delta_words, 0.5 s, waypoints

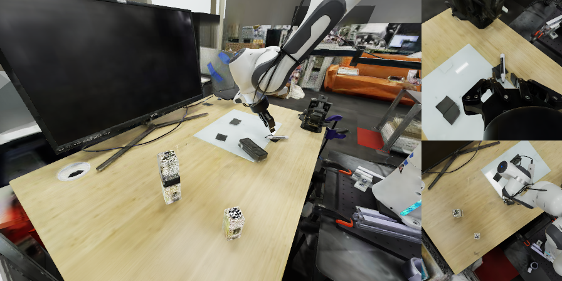R 280 359 662, 56 82 8, 16 -1 -99, 47. Camera 424, 3 56 83, 100 -5 0

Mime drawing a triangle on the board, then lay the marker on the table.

R right 7 up 8 near 6 cw 1 tipright 1 open 1
